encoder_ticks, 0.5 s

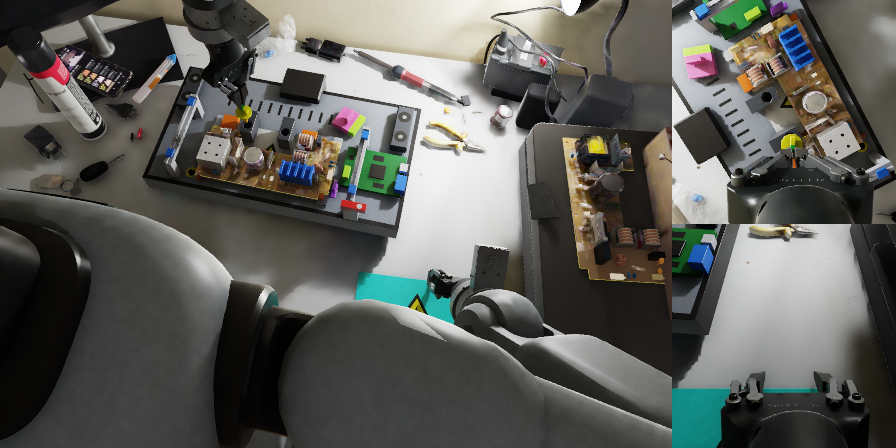R joints 32 -10 -128 126 79 -6 30, 266 -363 17, 51 2 -86, 3 -100 -1, 59. L joints 132 79 -70 -91 -50 20 48, 458 41 154, 0 0 -100, -84 54 0, 4. Camera -36 -206 865, 39 7 -92, 17 -99 0
2411,1936,588,3479,2948,1974,2389,59,3546,2951,1255,1016,1479,2277,2598,4

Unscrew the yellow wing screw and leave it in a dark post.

2411,1936,588,3479,2948,1974,2389,60,3559,2943,1242,1023,1499,2277,2607,0
